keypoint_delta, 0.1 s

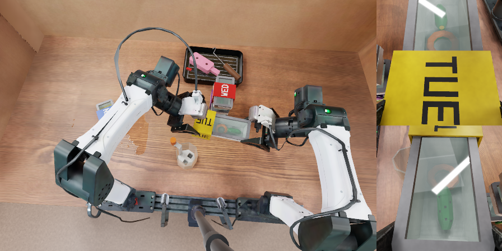R 191 621 227, -74 65 17, 22 -1 98, 71. L 41 632 264, 74 65 -18, -24 0 -97, 81. Camera 858, 1 93 37, 100 -1 0

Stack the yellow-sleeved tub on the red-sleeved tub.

R500504500506495538488497460 L504498500514492534496494454
